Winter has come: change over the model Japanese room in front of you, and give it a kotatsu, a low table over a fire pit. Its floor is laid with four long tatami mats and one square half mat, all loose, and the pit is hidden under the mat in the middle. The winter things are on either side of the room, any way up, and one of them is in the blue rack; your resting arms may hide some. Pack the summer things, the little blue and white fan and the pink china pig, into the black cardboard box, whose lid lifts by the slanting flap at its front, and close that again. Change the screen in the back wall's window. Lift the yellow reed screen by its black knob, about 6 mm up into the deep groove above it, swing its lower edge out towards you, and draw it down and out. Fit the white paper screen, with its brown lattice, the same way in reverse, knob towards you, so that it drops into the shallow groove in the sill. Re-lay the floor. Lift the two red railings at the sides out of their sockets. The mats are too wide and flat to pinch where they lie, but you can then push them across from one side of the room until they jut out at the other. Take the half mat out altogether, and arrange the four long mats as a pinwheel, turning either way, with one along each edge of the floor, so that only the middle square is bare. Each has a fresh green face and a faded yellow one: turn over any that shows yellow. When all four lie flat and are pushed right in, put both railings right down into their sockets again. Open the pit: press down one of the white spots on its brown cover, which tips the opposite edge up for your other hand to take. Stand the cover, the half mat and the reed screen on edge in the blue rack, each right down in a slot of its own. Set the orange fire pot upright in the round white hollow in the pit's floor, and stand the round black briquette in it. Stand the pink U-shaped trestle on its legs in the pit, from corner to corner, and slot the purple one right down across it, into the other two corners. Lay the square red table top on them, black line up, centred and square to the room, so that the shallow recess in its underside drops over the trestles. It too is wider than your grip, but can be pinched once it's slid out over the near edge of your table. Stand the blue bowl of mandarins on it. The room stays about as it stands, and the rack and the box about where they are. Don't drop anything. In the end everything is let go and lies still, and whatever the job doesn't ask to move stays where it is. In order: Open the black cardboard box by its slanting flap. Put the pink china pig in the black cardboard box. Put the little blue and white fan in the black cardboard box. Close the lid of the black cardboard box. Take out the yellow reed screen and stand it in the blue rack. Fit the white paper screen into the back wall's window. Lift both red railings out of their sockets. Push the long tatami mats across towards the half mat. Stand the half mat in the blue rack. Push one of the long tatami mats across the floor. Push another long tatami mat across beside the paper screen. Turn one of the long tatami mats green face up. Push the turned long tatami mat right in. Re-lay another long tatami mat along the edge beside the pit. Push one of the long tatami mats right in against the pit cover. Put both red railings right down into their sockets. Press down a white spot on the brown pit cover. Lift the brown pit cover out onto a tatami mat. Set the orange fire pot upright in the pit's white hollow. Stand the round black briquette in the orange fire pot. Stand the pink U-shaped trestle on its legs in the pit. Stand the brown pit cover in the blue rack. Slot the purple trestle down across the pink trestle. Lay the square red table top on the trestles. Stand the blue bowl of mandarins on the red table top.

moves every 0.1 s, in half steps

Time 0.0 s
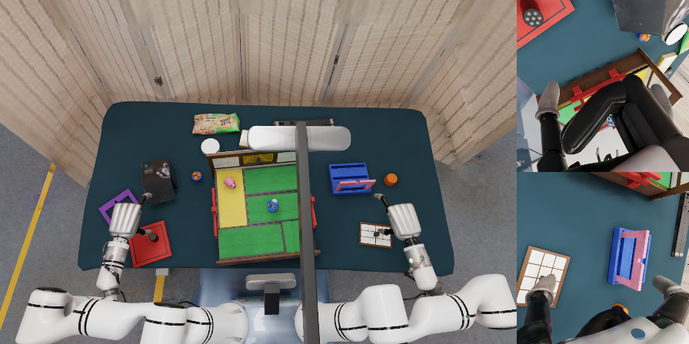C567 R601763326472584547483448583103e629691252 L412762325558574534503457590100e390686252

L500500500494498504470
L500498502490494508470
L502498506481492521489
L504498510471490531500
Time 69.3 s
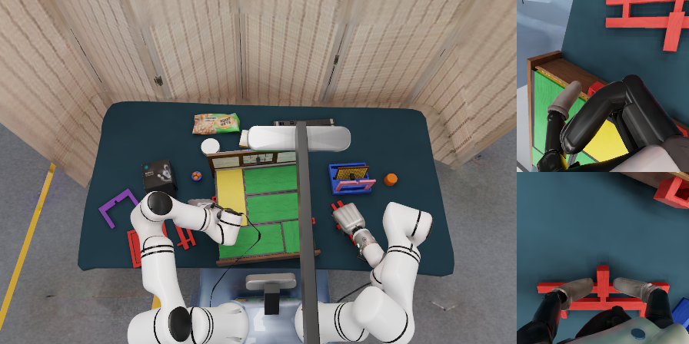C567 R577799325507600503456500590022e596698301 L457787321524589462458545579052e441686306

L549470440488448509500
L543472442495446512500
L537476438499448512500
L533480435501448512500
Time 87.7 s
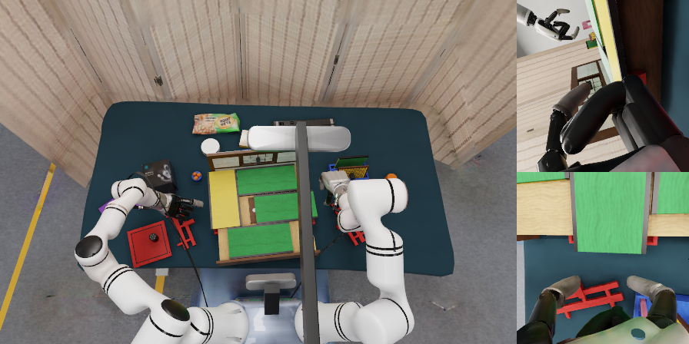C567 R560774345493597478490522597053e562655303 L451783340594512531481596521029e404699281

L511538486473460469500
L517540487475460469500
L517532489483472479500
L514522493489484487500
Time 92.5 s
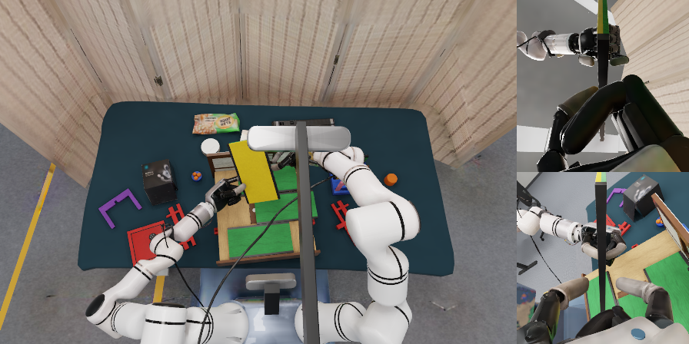C567 R513727354423557472512557581030e554634284 L491745345572439533512557581007e406727250

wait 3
R496504496
R492510494
R483522487
R475530481500500502500
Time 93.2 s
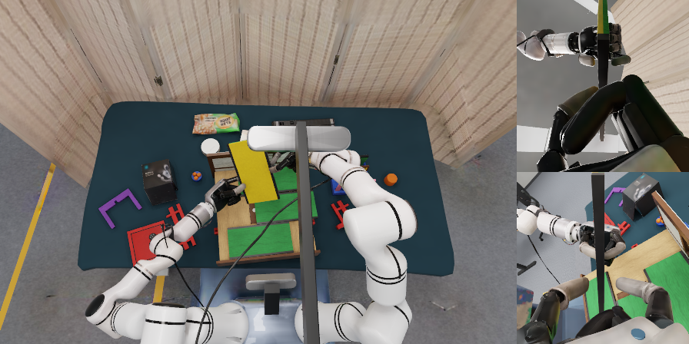C567 R511730352423557472513557581030e553634284 L491745345572439533512557581007e406727250

R479524483
R486514491
R494506498
R496502496
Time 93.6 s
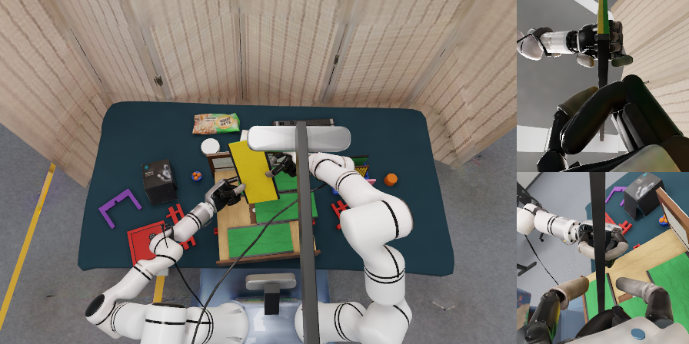C567 R509733351422556472512557581030e552635285 L491745345572439533512557581007e406727250

hold
hold
hold
R498500500500500500471
R498500500500500500471
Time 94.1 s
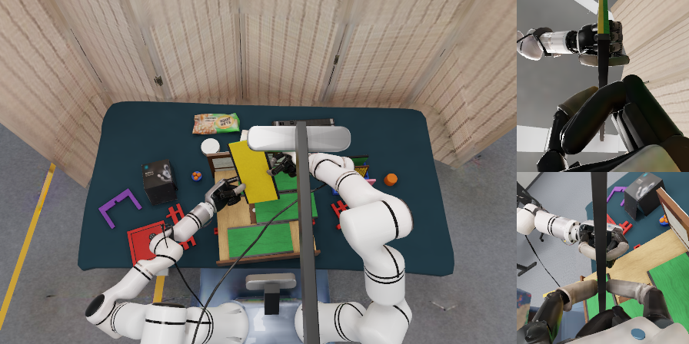C567 R509733350422556472512557581007e552635285 L491745345572439533512557581007e406727250

hold
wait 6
L500500500500500500526
L500500500500500500526
L500500500500500500514
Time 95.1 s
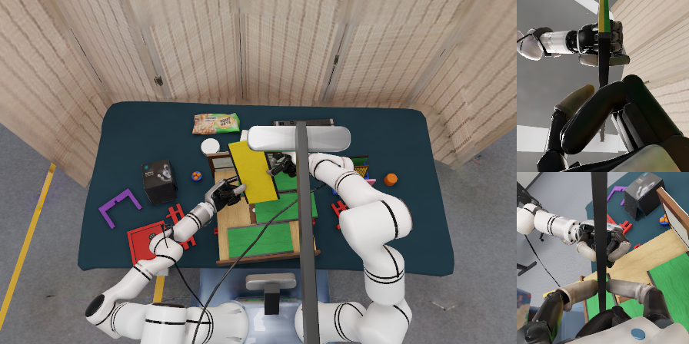C567 R508733350422557472512557581007e552635285 L491744345572439533512557581021e405726250

L498502500500500500505
L486506499
L474510499
L450514492492502496500
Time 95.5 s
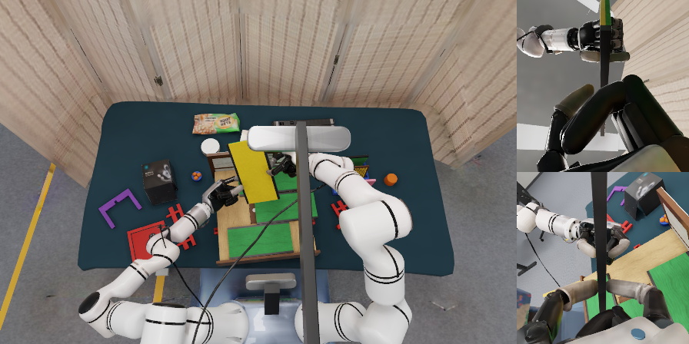C567 R508733350422557472512557581007e552635285 L488745344570437533514558580021e402719254

L433516483484506489500
R500502496508496502498 L435514475471512487500
R500506490514492505498 L460504462461522484500
R499514480528488511498 L476504451458524488500
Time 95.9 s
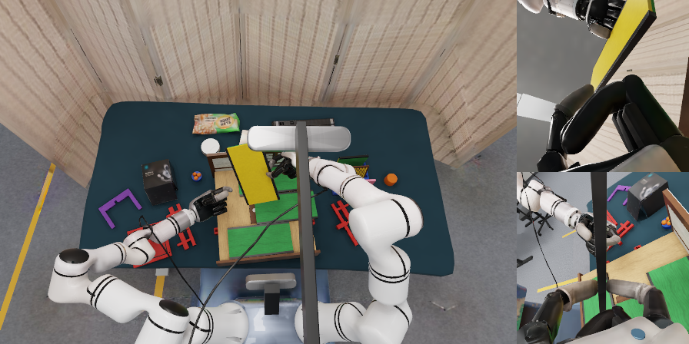C567 R508734348423557472506550586007e559636286 L477748338564438546530575560021e397690273

R497520476539482514498 L476510447456524492500
R497520474545480514498 L471516441452522492500
R493518476552478512498 L467518432452522494500
R486520465552474508498 L463520424452520494500
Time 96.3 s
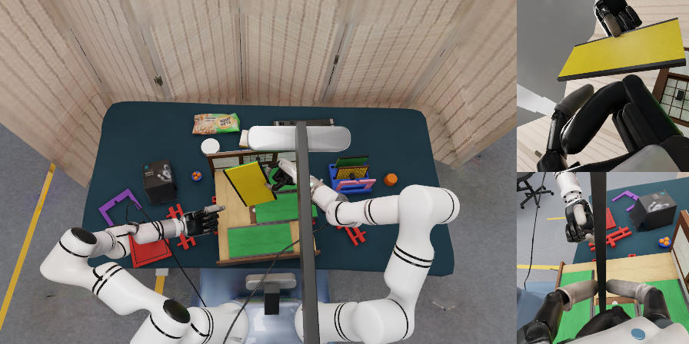C567 R506739342423560479487518597007e582649297 L470751325566452558543587523021e402679281

R482520457550472506498 L462520418450520492500
R480518451550472504498 L464524416448518492500
R480520445550472502498 L468526415448518492500
R481520437548472502498 L485528421448516490500e506544508
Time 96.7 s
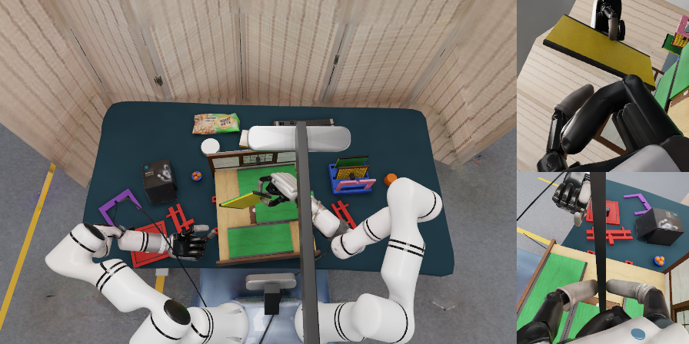C567 R502743332426566486466481592007e587672305 L463756309571473565549586483021e404683285

R481520433548472504498 L501530428446516488500e510558510
R483526439548474504498 L532528451453516484500
R485532441548474506498 L557528468459514482500
R486542451548476508498 L555516486473510487500
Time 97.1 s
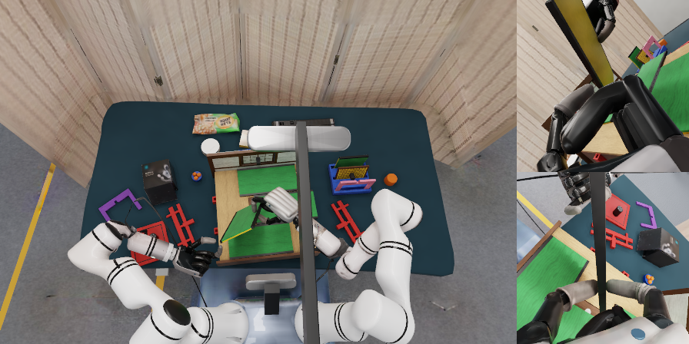C567 R499749321427568497450449570007e587694306 L470762300575487565554569452022e409695288

R490550460546476508498 L540510496484508491500
R493540474532484505498 L518504501494504496500
R495526484520490505498 L506500498
R498512494510496504498
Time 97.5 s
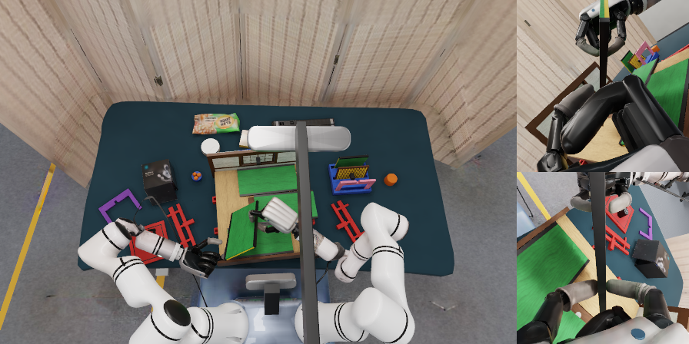C567 R497757316424565504446434552007e585708302 L474763300576488564554565448022e412699290

R500504496
hold
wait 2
L506498504
L512496507502498500500
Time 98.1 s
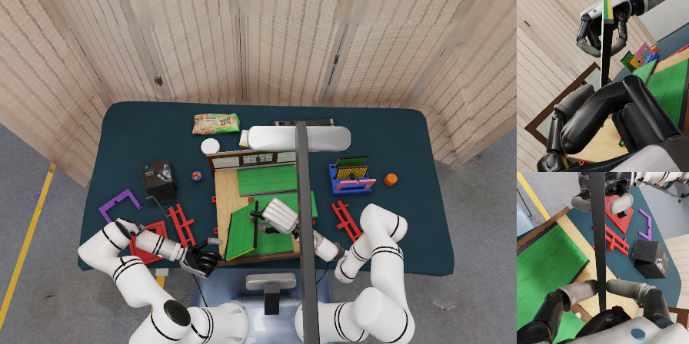C567 R497757316424565504446434552007e585709302 L475763300576488564554566448022e412698290

L526492511
L535488516504498500500
L529488513
L518492509
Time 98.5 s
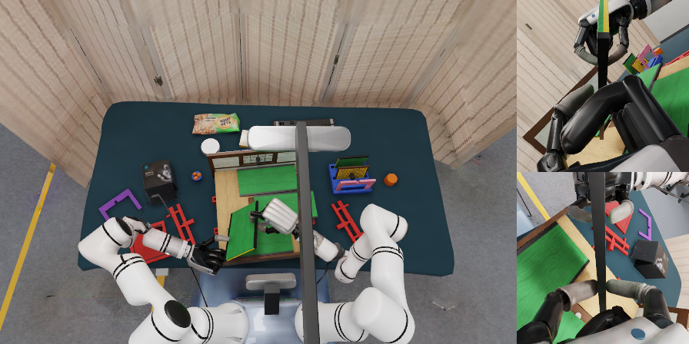C567 R497757316424565504446434552007e585709302 L480761302575487564555566449022e413695292

L508496504
L504498504
hold
hold
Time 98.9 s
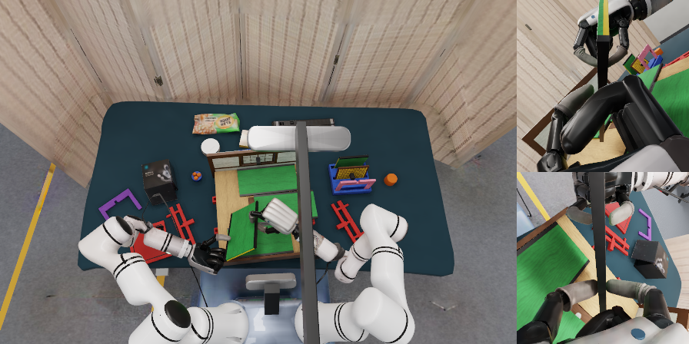C567 R497757316424565504446434552007e585709302 L481760302575487564555567450022e413695292

L502500502500500500474
L502500502500500500474
hold
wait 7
R500500500500500500523
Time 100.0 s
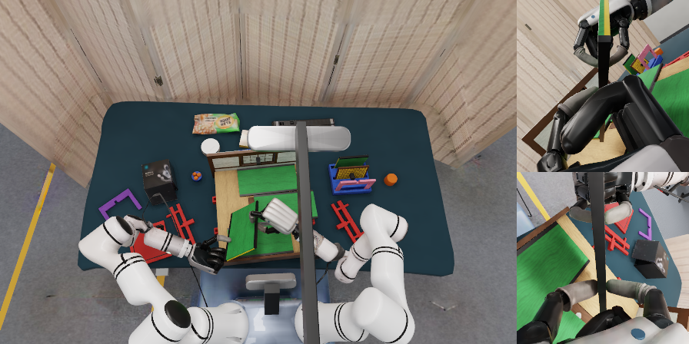C567 R497757316424565504446434552008e585709302 L481760303575487564555567450007e413695292

R500500500500500500523
R500498500500500500511
hold
R510492500
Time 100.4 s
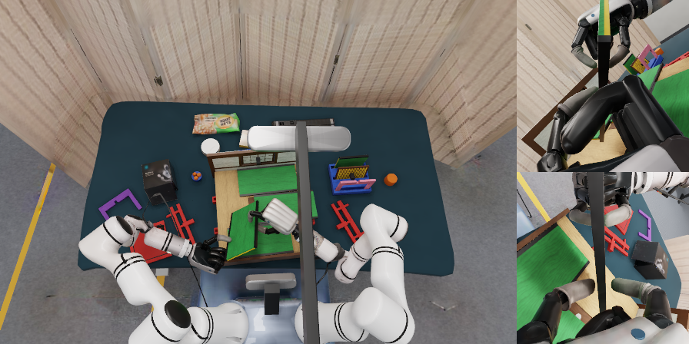C567 R498756316424565504446434552018e585708302 L481760303575487565555567450007e413695292

R520482499
R550474496498506498500
R578472497496510498500
R604488505492520498500 L494504510506502506497
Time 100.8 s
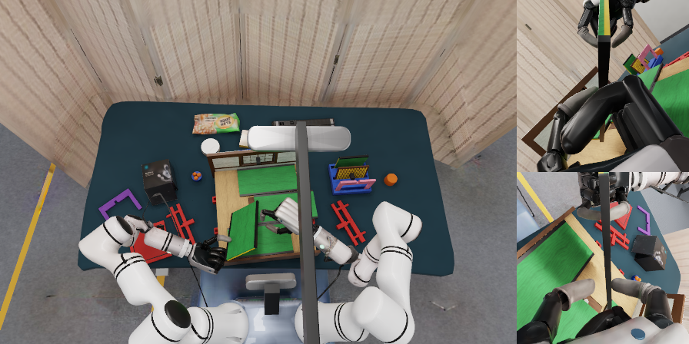C567 R509751315424565506449435556018e593703301 L481761303576487564555567450007e413694292

R618504509488530497500 L487510519510502510497
R624512511486532497500 L472528545521502521497
R624510511486532497500 L461540562531502531497
R626510510488532497500 L453548578536502540497
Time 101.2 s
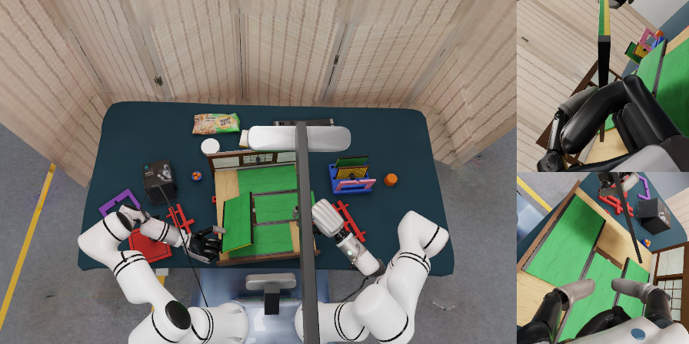C567 R534753318428567517463442572018e606701292 L475767313579489561541583462007e415690294

R624510509488532497500 L448550584538502542497
R616510509488528495500 L446550588540502542497
R606510509488526495500e548470450 L446550588540502542497
R576508507492520496500e538478460 L452554584538504540497
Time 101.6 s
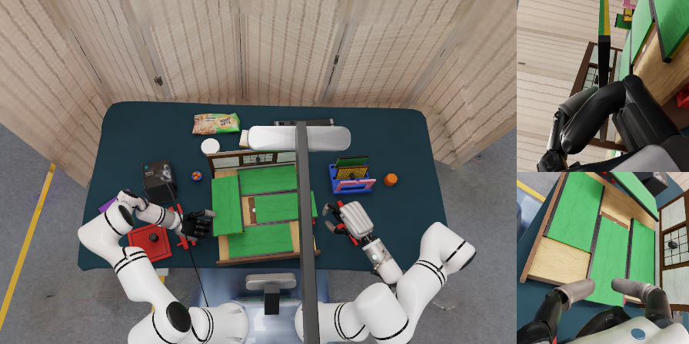C567 R556754319433570525477449583018e616696284 L464777330582496557513598488007e417685296

R548506504496512498500 L458556582536504538497
R520504501 L478546547521502521497e504516502
R510502500 L493536514506500506497e498528498
L500522498
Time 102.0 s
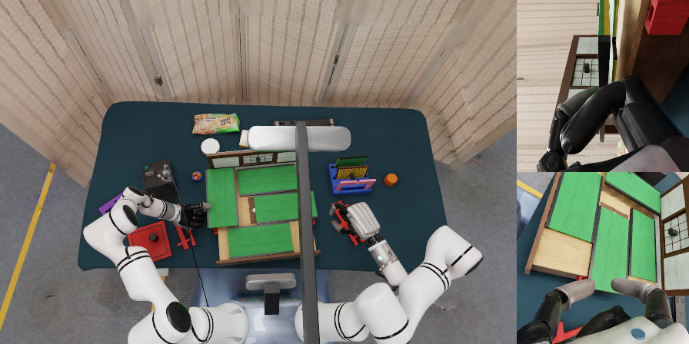C567 R560755320434570526480450584018e618695281 L460786338583500556500600500007e419688297

L500508500
hold
hold
L504508504
L506514508498498498497
